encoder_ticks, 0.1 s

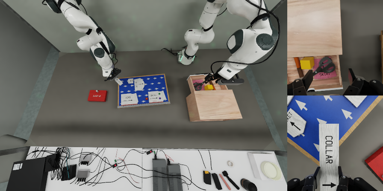R joints 31 -14 3 -143 1 126 -11, 347 -285 220, -5 -3 -100, 71 -70 -1, 37. L joints -12 -12 9 -115 2 104 -3, 502 505 396, 0 0 -100, 0 -100 0, 72. Camera 833 38 1054, -33 -4 -94, 0 100 -4
2399,1883,2086,416,2054,3477,1926,37,1914,1917,2152,736,2066,3233,2009,72

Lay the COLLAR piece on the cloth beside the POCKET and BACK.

2426,1929,2060,474,2053,3464,1675,0,1914,1917,2152,736,2066,3233,2009,72
